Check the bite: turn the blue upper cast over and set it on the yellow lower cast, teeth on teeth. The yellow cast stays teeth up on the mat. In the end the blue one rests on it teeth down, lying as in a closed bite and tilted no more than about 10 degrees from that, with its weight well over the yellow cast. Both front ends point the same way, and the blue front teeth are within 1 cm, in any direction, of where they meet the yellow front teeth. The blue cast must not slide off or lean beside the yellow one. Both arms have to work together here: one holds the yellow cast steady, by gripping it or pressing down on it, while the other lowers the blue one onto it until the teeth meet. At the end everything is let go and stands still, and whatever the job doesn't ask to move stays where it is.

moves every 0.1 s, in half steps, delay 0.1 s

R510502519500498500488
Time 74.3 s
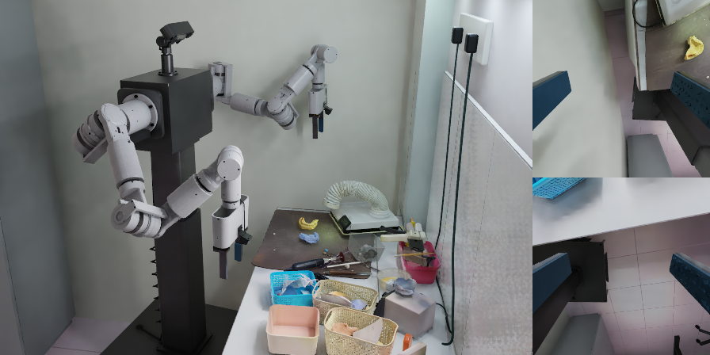C521 R473690576498600501467500406094e424651563 L550649773504600501470502405094e509615746

R520502543501496498488
R538506577500494496494
R552508602498492495500e545492539
R560506618499490493500e551486545
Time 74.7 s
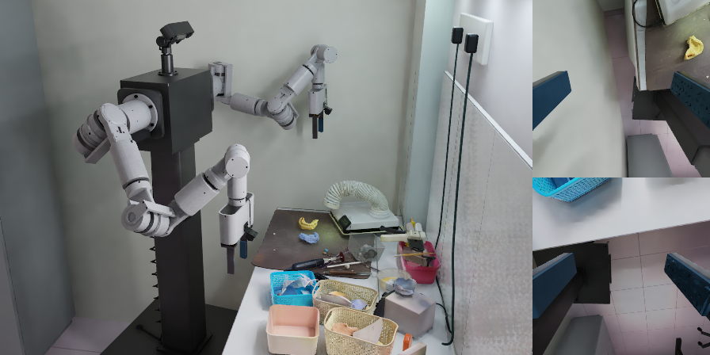C521 R477692584499600501467500405084e427652568 L550649773504600501470502405094e509615746

R561504620500486491500
R561504625501486489500
R560502627501486489500
R560502627499484488500
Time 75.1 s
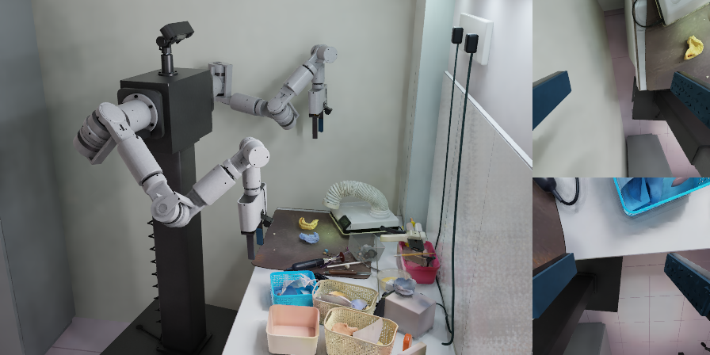C521 R491694611506600501475502403084e438651582 L550649773504600501470502405094e509615746

R562502626499482488500e541486576
R561504625500480487500e535486575
R561502625499478484500
R561504625499476481500
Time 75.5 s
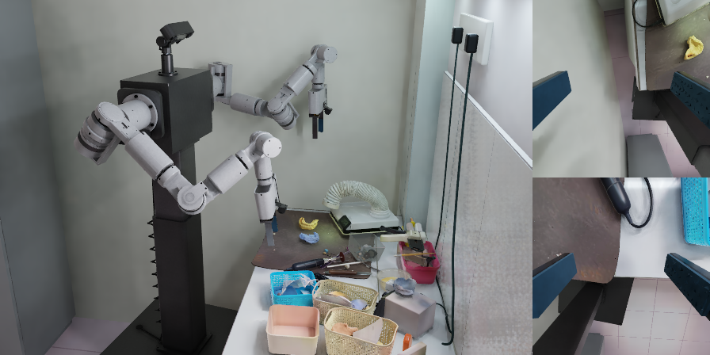C521 R504696637515599502487504401084e446649598 L550649773504600501470502405094e509615746

R562504626500474479500
R561506625501470478500
R562508626500468475500
R561516616501466473500
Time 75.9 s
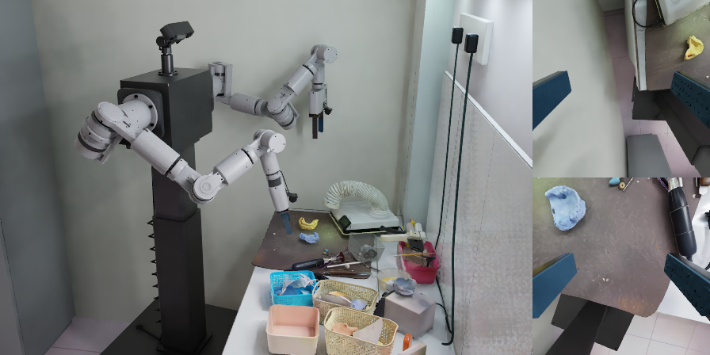C521 R518698662530595506507504400084e450648613 L550649773504600501470502405094e509615746

R560522609499464472500
R544524575499470477500
R528524546500478482500
R514512521500488491500e501500494
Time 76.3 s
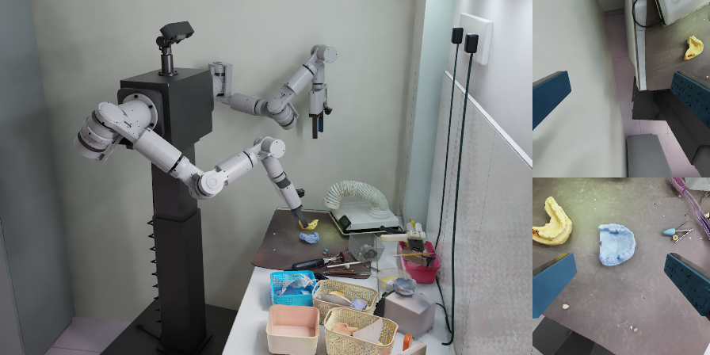C521 R530703680544589514530501405084e449648621 L550649773504600501470502405094e509615746

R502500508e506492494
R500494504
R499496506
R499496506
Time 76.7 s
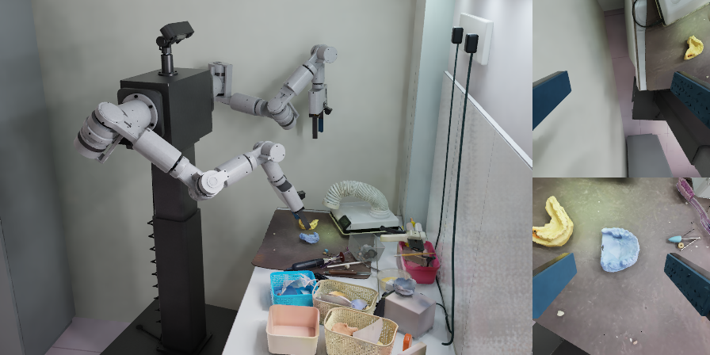C521 R531705681546588515533499406084e449648620 L550649773504600501470502405094e509615746

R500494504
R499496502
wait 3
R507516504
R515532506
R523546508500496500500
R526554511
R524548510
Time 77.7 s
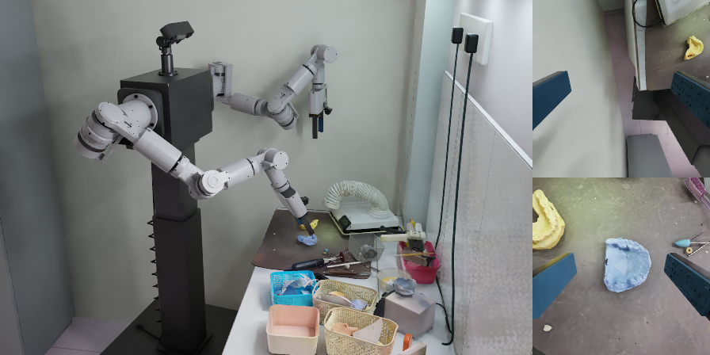C521 R534712682546588516535499406084e449648623 L550649773504600501470502405094e509615746

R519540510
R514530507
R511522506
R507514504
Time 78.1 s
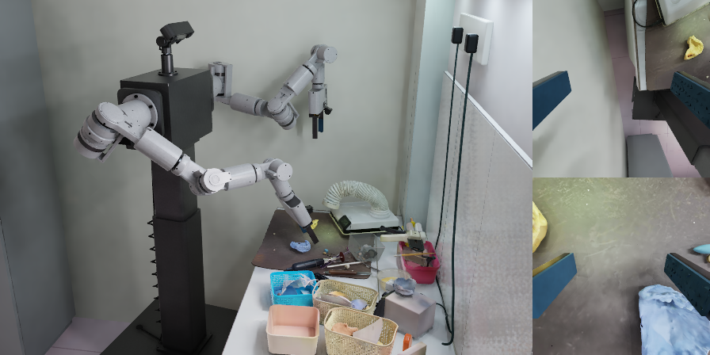C521 R538720684545588516535499406084e449647627 L550649773504600501470502405094e509615746

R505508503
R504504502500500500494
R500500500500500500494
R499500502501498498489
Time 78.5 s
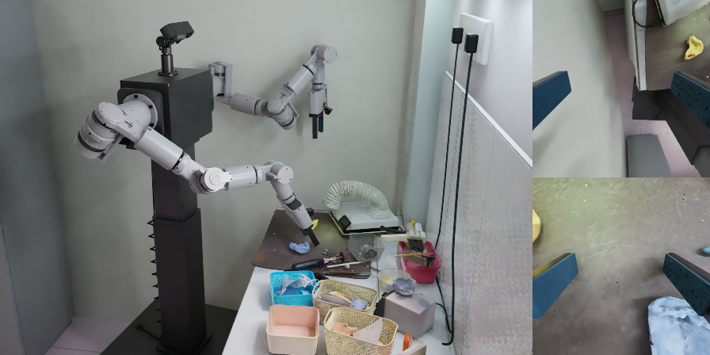C521 R539723684545588516535499406080e449647629 L550649773504600501470502405094e509615746

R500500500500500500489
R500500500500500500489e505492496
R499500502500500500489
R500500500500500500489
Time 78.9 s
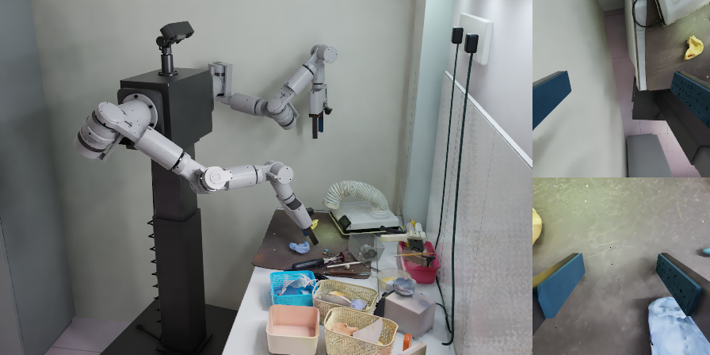C521 R539722685545588516535499406066e449647628 L550649773504600501470502405094e509615746

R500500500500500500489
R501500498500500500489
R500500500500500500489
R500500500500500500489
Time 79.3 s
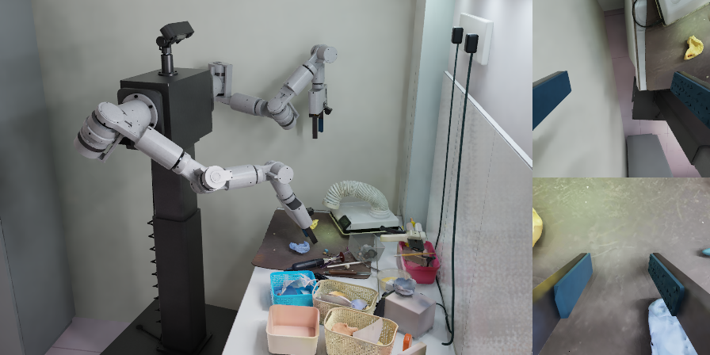C521 R539722685545588516535499406051e449646628 L550649773504600501470502405094e509615746

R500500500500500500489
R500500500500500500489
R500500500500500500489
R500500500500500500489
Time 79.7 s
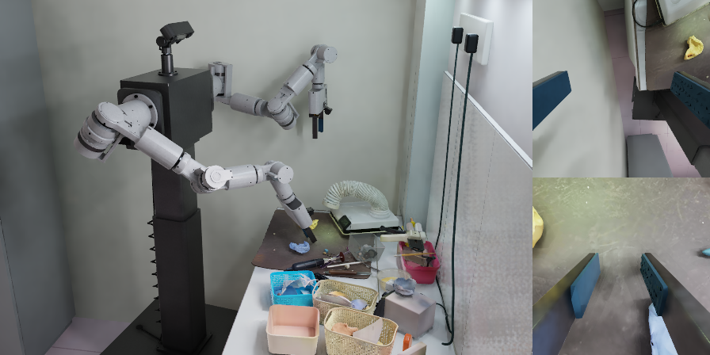C521 R539722685545588517535499406036e450646628 L550649773504600501470502405094e509615746

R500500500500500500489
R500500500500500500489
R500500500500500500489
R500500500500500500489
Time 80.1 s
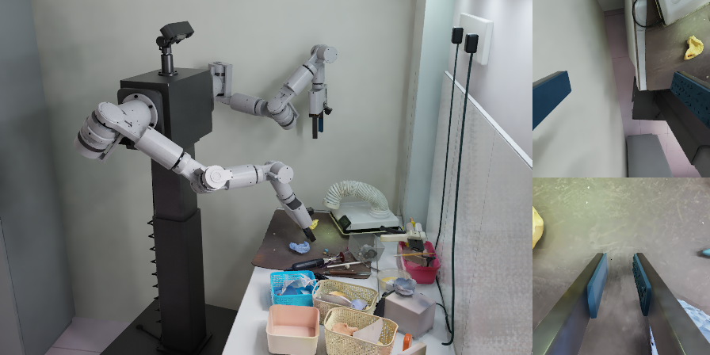C521 R539722685546587517535499406022e450646628 L550649773504600501470502405094e509615746

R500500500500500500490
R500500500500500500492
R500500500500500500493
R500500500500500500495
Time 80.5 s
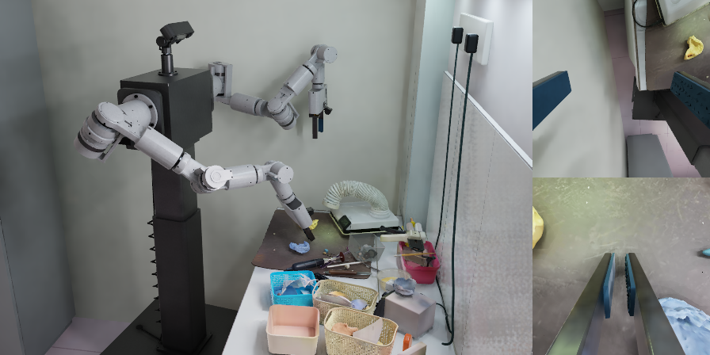C521 R539722685546587517535499406007e450646628 L550649773504600501470502405094e509615746

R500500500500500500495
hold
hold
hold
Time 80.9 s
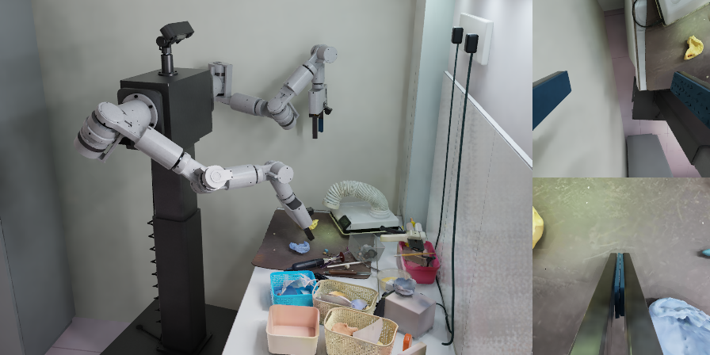C521 R539722685546587517535499406000e450646628 L550649773504600501470502405094e509615746

R500500500500500500504
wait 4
R497478496500500500540
R494458494500500500540
R477444467498500504540
R456436443497502505540
R443450420497502505540
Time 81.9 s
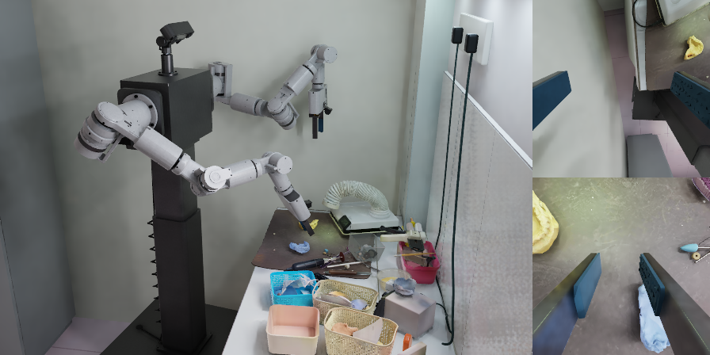C521 R535712681544588516535500406042e450647621 L550649773504600501470502405094e509615746

R434466411497500505534
R448476427498502504520
R466480453499502502507
R483490477
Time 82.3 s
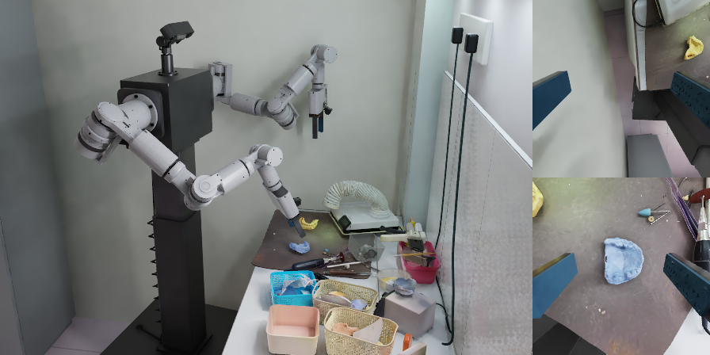C521 R524705665542590514534499406082e447649605 L550649773504600501470502405094e509615746

R495498493
hold
hold
hold
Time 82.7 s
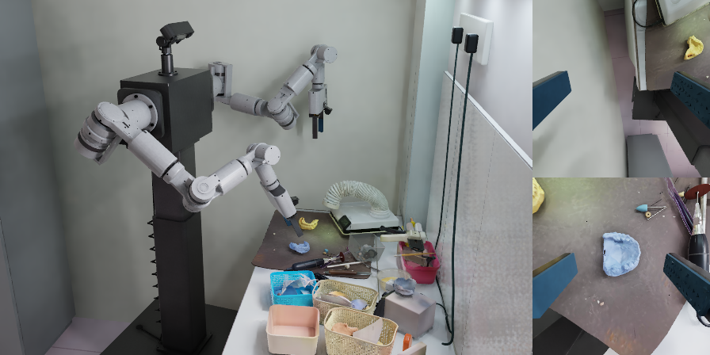C521 R523704664542590514534499406082e447650603 L550649773504600501470502405094e509615746

R506516501500496500500
R512534502
R514552503500492500500
R518562505500490500500
R516556504
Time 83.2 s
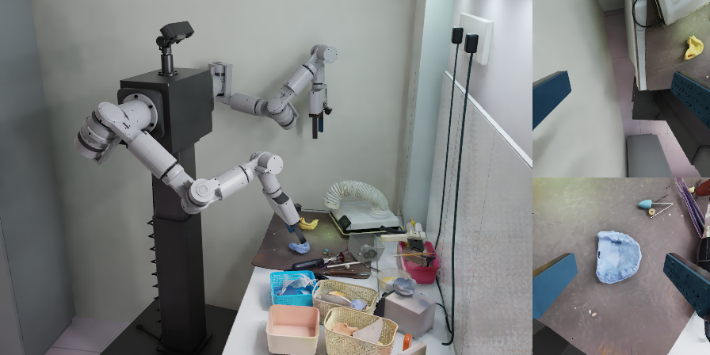C521 R525712664541590516538499407082e446652604 L550649773504600501470502405094e509615746

R513546505
R511534506
R509524505
R507514504
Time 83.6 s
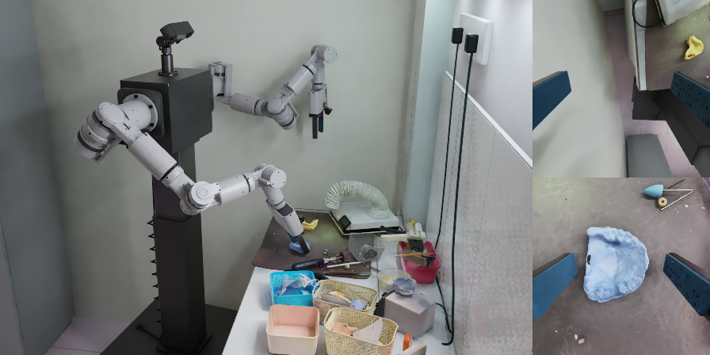C521 R528721665541590517539499408082e445653606 L550649773504600501470502405094e509615746

R504510502
R502504501500498500494
R500502500500498500494
R500500500500500500489
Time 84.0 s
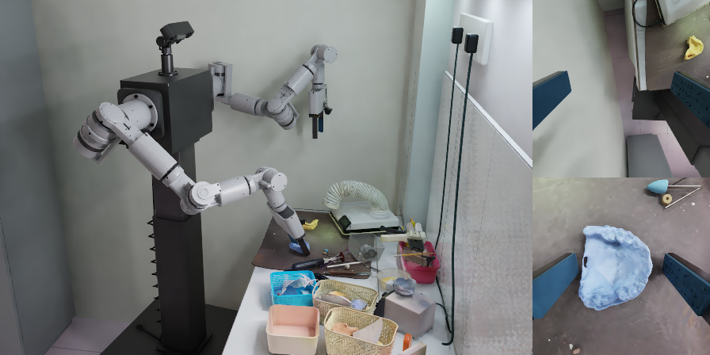C521 R529723665541590517540499408079e445654607 L550649773504600501470502405094e509615746

R500500500500500500489
R500500500500500500489
R500500500500500500489
R500500500500500500489
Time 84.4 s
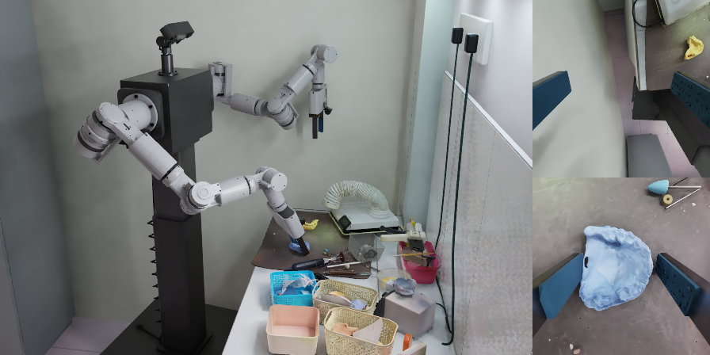C521 R529723665541590517540499408065e445654607 L550649773504600501470502405094e509615746

R500500500500500500489
R500500500500500500489
R500500500500500500494
R500500500500500500494
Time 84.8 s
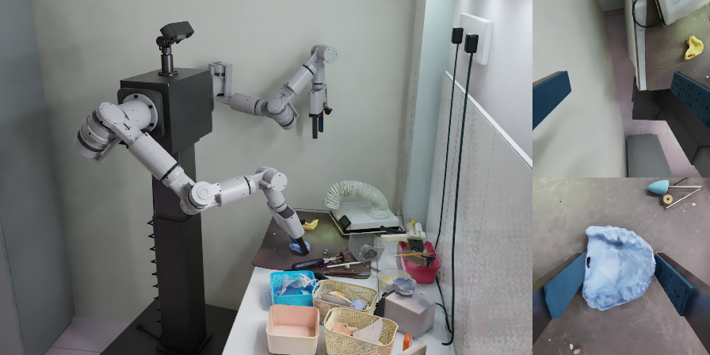C521 R529723665541590517540499408061e445654607 L550649773504600501470502405094e508615746

R500500500500500500494
R500500500500500500504
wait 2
R500480500 L490506481499496506500
R499460502 L478512464499494511500
R496440507498492487500 L465522438496488520500
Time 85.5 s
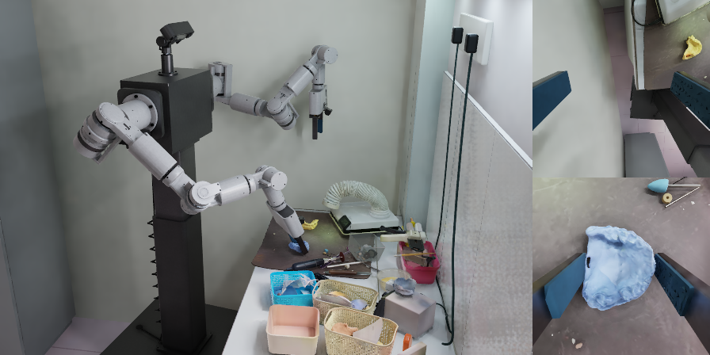C521 R528721665540590517540499408061e444654606 L548650771502600501472501404094e508615745

R493426510496482473500 L454530419493482530500
R490430511496472457500 L450532415492478536500
R486436513493464444500 L451532417492476541500
R481446515493462440500 L455530422492476545500
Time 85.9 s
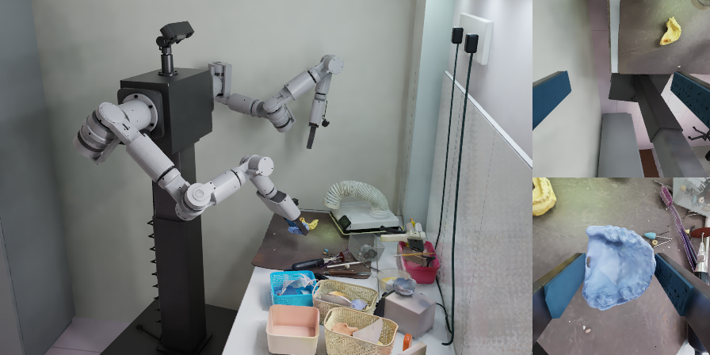C521 R527705669558578523552486416062e441655597 L539656755478597495489492401094e505614742

R482452517493462440500 L457528427491474547500
R482458517492462442500 L460524434489472546500
R482462517494462443500 L465522438490472545500
R480466517494464447500 L469518443490474545500
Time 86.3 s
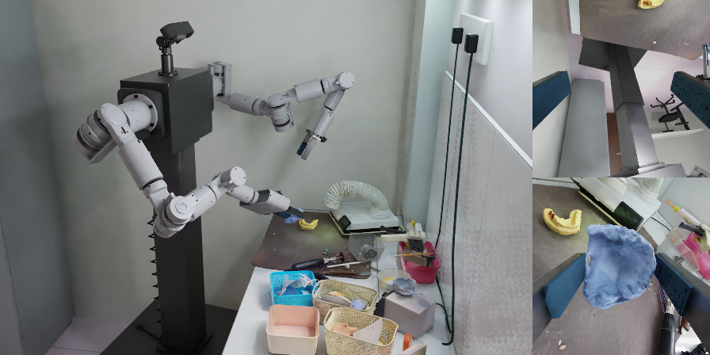C521 R524694673578548540561456434062e428660582 L530662739449584481514486402094e508611745

R480470517493466449500 L472516447490474545500
R483470516495468450500 L473516452490472545500
R481474515496468452500 L472516454490472545500
R480474517495468454500 L474514455490472545500
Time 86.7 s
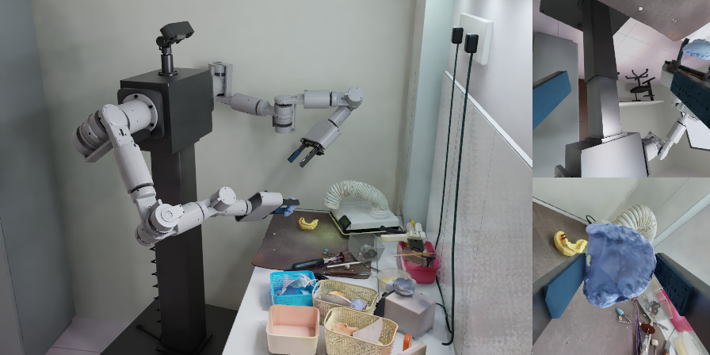C521 R520686677578519559554431451062e419662574 L524665728430561463538489408094e514614753

R480474517495470454500 L476512456490472545500e517530536
R481474519496470452500 L478512457490472545500e511534531
R481474519495470454500 L478510457490472545500
R478470520495470454500 L479510455490470549500
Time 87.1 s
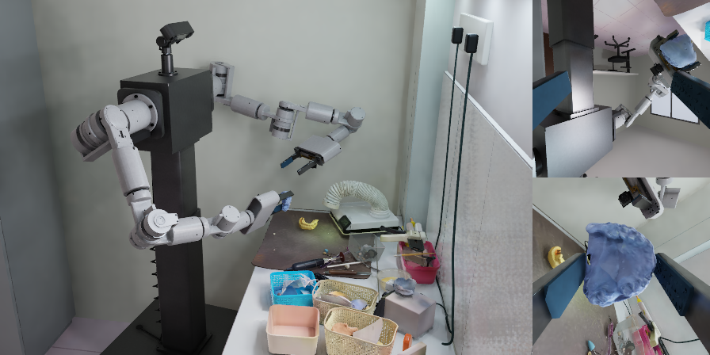C521 R516681680566497575536413465062e416664574 L519667718424533445559500419094e517621760

R478468520495468454500 L479510455489468551500
R477466522496468452500 L479508455490466553500
R476462524497468451500 L478504452491464556500
R476458524496468452500 L477502449489464555500
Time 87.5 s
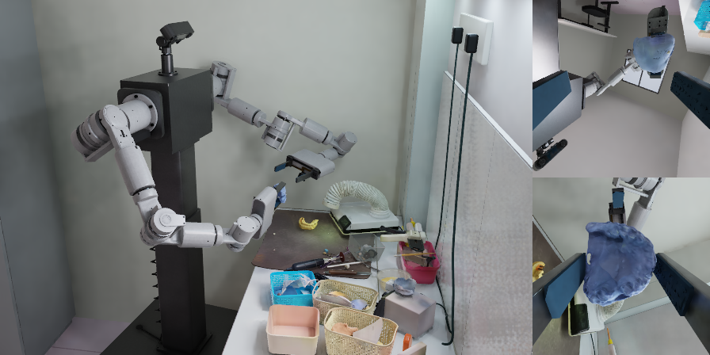C521 R511675685542481589510404474062e422664581 L515669709434500425573521435094e514632761

R475454525497470455500 L477500449489466555500
R480460521497478467500 L482496461492474541500
R485468515498484478500 L485494472494482528500e493492483
R494484506499492488500 L492496485497492514500e506488497
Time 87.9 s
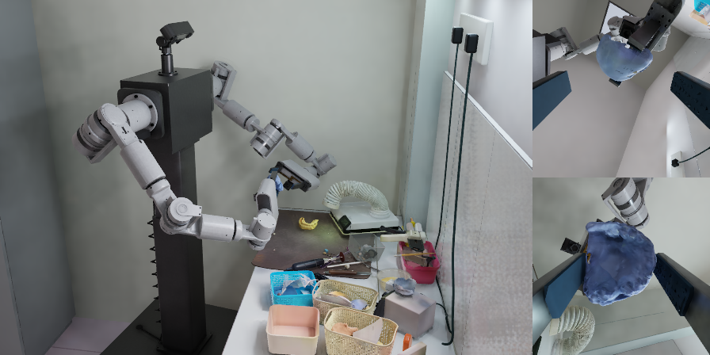C521 R506667689520475595489403477062e433660589 L511669701455477414575542449094e507638755

R498494504 L498496495
hold
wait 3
L493498487501498498500
L486496475
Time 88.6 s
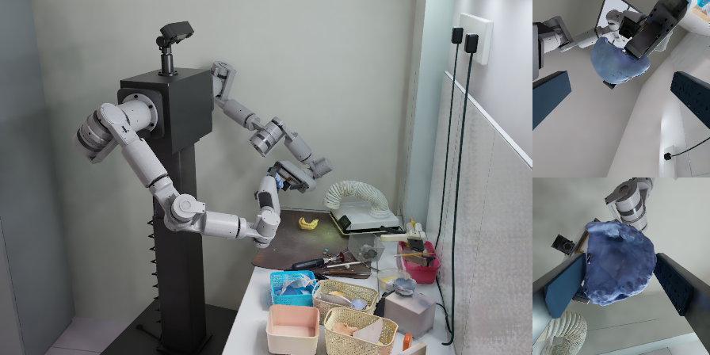C521 R506665689515474595485404477062e435658590 L510668698459473413574546451094e507636754

L480494465499498497500
L479492459499496497500e497472476
L481490463e513462489
L485490469
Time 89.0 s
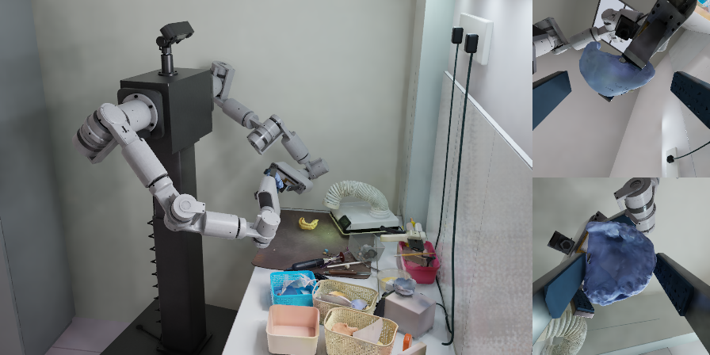C521 R506665689515474595485404477062e435658590 L507667691461474412577544453094e506632749

L492494480
L497496489
L498498495500500500494
L498500499500500500494e509494505
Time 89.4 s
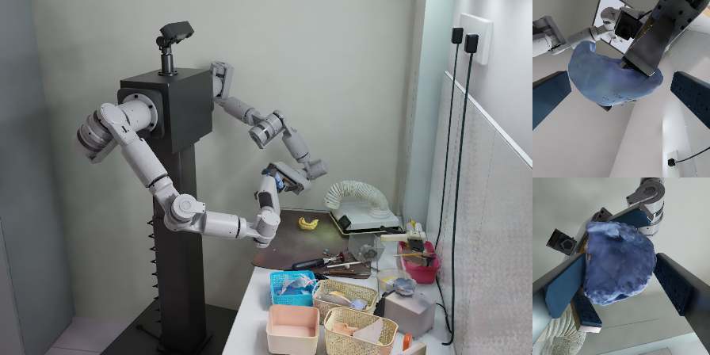C521 R506665689515474595485404477062e435658590 L505666687461474412576544453093e508628749

L500500500500500500489
L500500500500500500489
L500500500500500500489
L500500500500500500489
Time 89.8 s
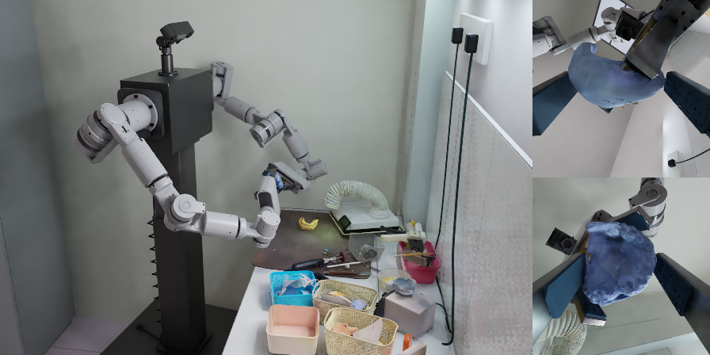C521 R506665689515474595485404477062e435658590 L505666687461474412576544453079e508627749

L500500500500500500489
L500500500500500500489
L500500500500500500489
L500500500500500500494
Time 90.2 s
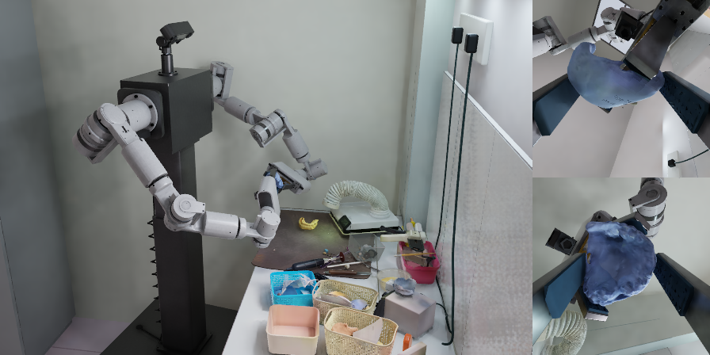C521 R506665689515474595485404477062e435658590 L505666687461474412576544453072e508627749

L500500500500500500494
L500500500500500500494
L500500500500500500504
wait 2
R500500500500500500533
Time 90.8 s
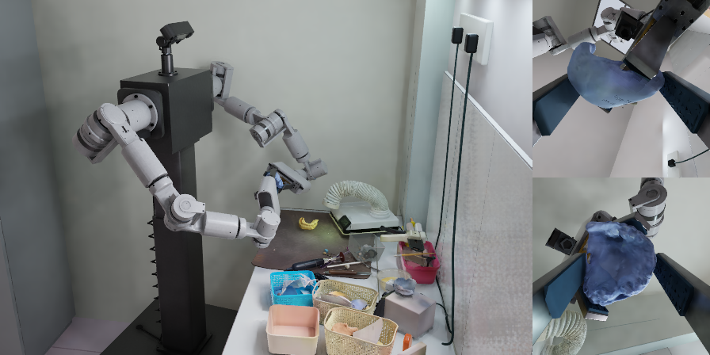C521 R506665689515474595485404477062e435658590 L505666687461474412576544453072e508627749

R500500500500500500533
R500500500500500500524
R500500500500500500510
hold
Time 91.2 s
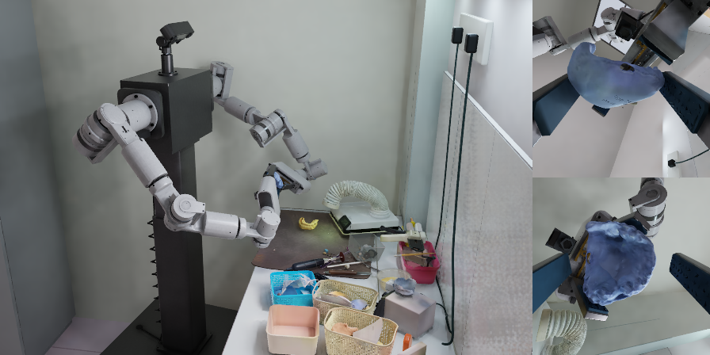C521 R506665689515474595485404477094e435658590 L505666687461474412576544453072e508627749

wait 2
R498506478
R493510458
R492520442505506516500 L514518512510498494500
R493528435510512532500 L531536523522496489500e526474518
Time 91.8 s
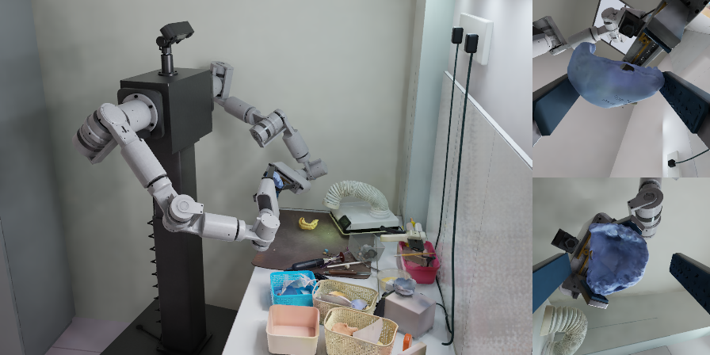C521 R505666684516474595486404476094e433659587 L505666687461475411577544454072e509626750

R503540461514518550500 L546546533533492484500e530452516
R510544489519520562500 L555550538542490481500
R512550511522522566500 L553548537543488478500
R515552519522524566500 L548544537543488478500
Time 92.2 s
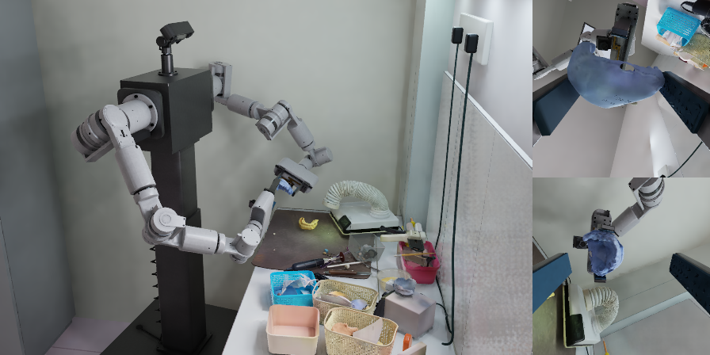C521 R507674678539473588519409464094e420665580 L515676694466504406585544471072e513617751

R517554527521522568500 L546540533545490479500e496426482
R519556533521522568500 L544540532545490479500e506406497
R522558539522522566500 L544538532543490478500
R523560542522522566500 L544538532543490478500
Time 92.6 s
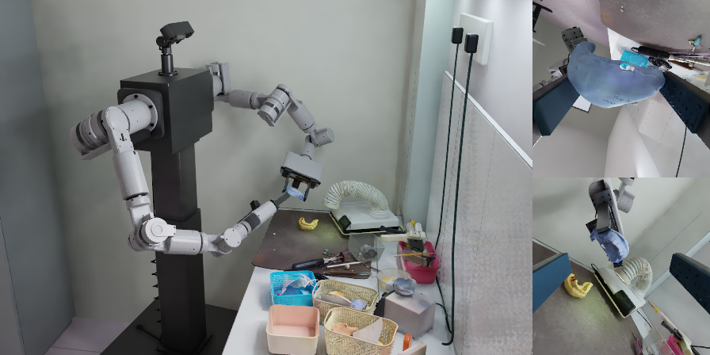C521 R511686683564487576551434445094e411670582 L524686701477540411593536492072e512601748

R523558546521522563500 L540538530543490478500e499398515
R524558549520522560500 L538538527543490480500e495404518
R527556548519520558500 L536538526540490480500
R527556548518518555500 L533540522538490479500
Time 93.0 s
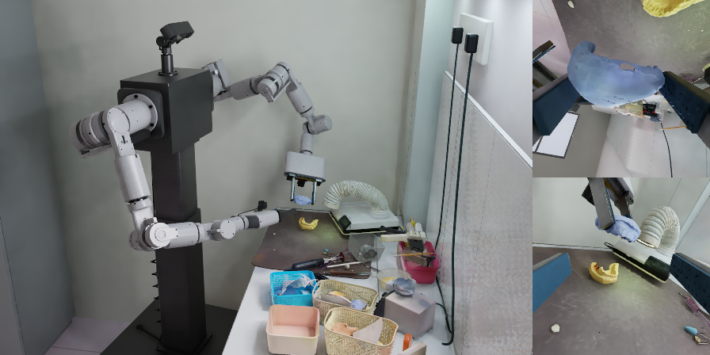C521 R516699693577509563563471428094e410675592 L532696707491569428597522509072e511582750

R528554546517514545500 L526544518536492483500e496454512
R529552544514512537500 L523546517533492484500e501470514
R525540534508506520500 L517540511520496488500
R521526525 L506534506509498496500
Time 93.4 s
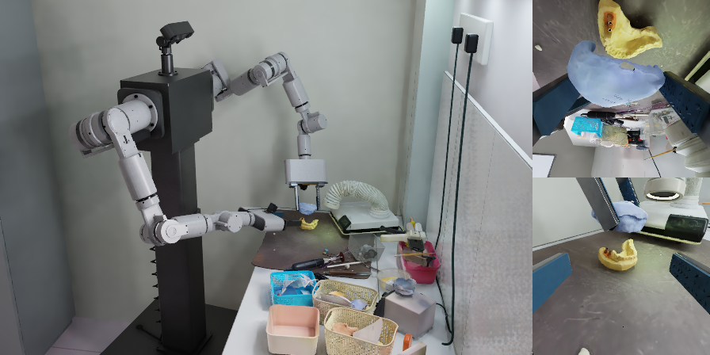C521 R521710701577526558560497420094e415676603 L537705711503584446598507518072e510574751

R511512513 L501520503
R503502504 L500506500e511500513
Le510496515
hold
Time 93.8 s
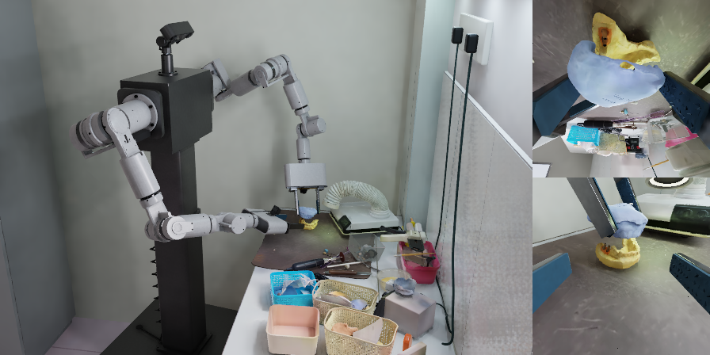C521 R524714704577527557560500420094e418675607 L537709712505586450598505519072e511576751

hold
hold
R511506510 L501502498500500500506
R522514518 L503504499
R532518528 L502506501e523500533
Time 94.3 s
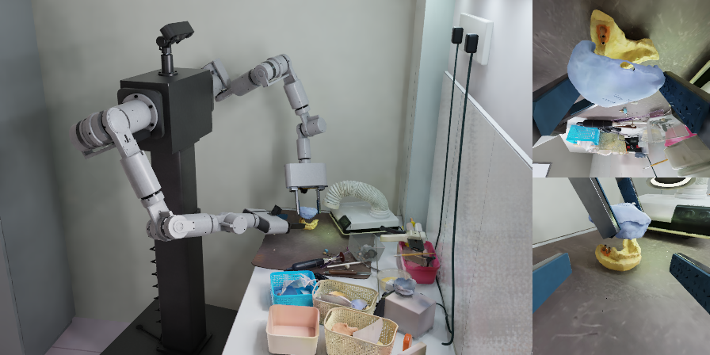C521 R526715705577527557560500420094e420674609 L537709711505586449598505519072e512576753

R540522535 L502508501e532502542
R539516534 L504506500
R532512528 L504506500
R525508522 L503506499e520504531
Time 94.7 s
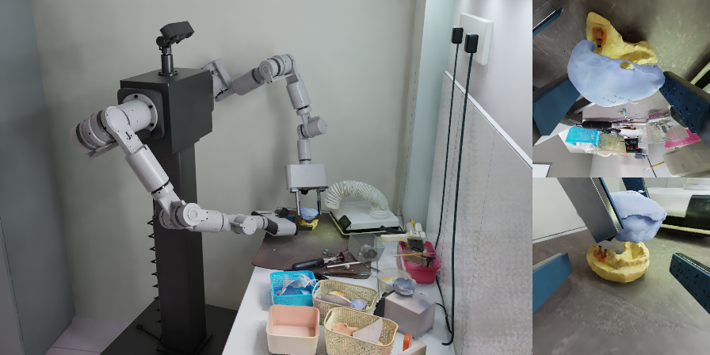C521 R533719711577527557559500420094e428670618 L538710712505586450598505519072e516576758

R520504517 L503504499498502499500e525504538
R512504511
R507502508 L500502500
R503500504500502500495 Le509500516
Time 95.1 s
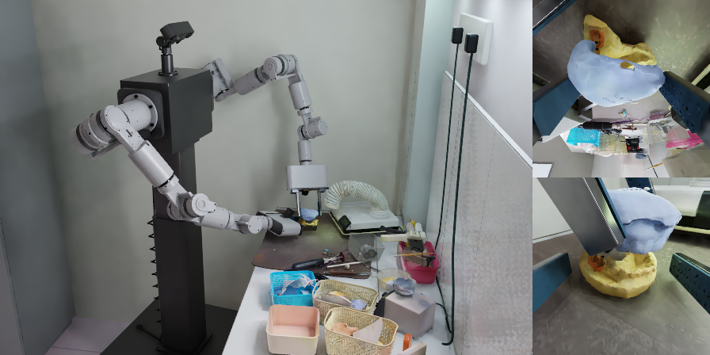C521 R537721714577527557560500420094e432666624 L538711712505586449598505518072e519577762

R502498501500502500495 Le508500515
R500502500500500500491
R500500500498500499491
R500500500500500500491
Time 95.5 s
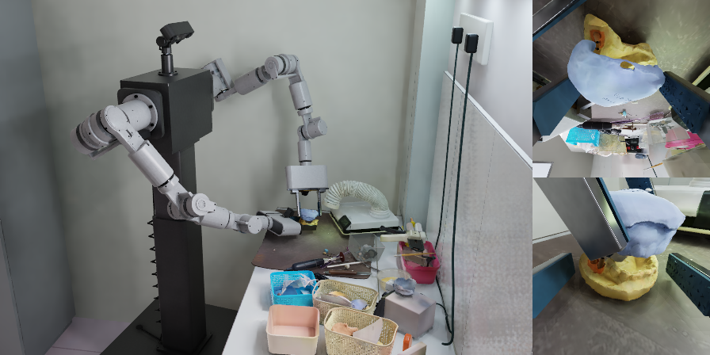C521 R537721714578527557559500419086e432666625 L538711712505586449598505518072e520577764

R500500500500500500491
R500500500500500500491
R500500500500500500491
R500500500500500500491
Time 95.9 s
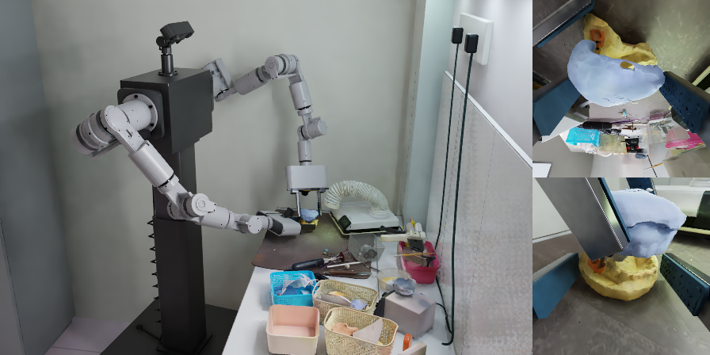C521 R537721714578527557559499419074e432666625 L538711712505586449598505518072e520577764

R500500500500500500491
R500500500500500500491
R500500500500500500495
R500502500500500500495
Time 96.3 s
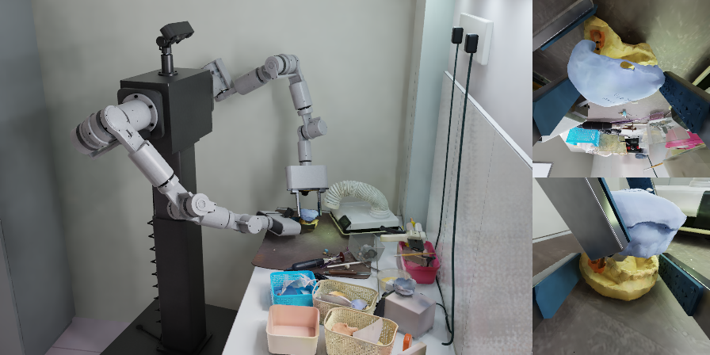C521 R537721714578527557559499419070e432666625 L538711712505586449598505518072e520577764

R500500500500500500495
R500500500500500500506
hold
hold
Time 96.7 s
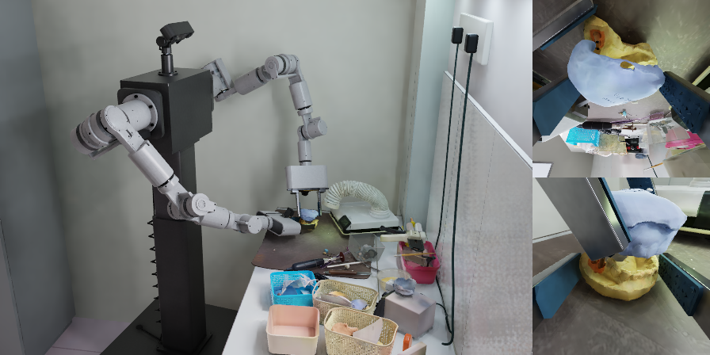C521 R537721714578527557559500419070e432666625 L538711712505586449598505518072e520577764

L500504500
L500508500
L499512502500504500500
L499514502
L499514502e516514522
L498510499e517512527
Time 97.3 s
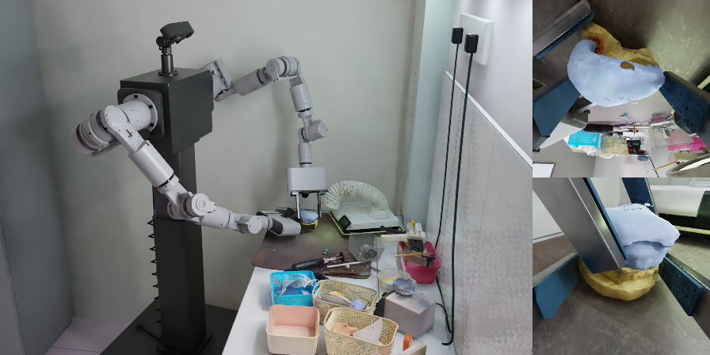C521 R537721714578527557559500419070e432666625 L538714712504586449599505516072e521579764

L500506500
L500504500
hold
hold
